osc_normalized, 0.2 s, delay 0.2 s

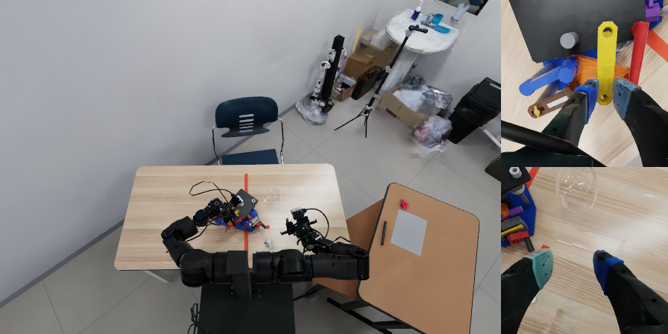R 261 -215 209, 73 24 -64, 32 -95 1, 33. L 305 72 136, 17 -22 -96, -79 -61 0, 13. Camera -172 -30 1359, 53 0 -85, -1 -100 -1

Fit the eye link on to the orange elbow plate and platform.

[0.000, 0.000, 0.000, 0.000, 0.000, 0.000, 0.27, 0.017, 0.000, 0.025, -0.015, -0.018, 0.010, 1.00]
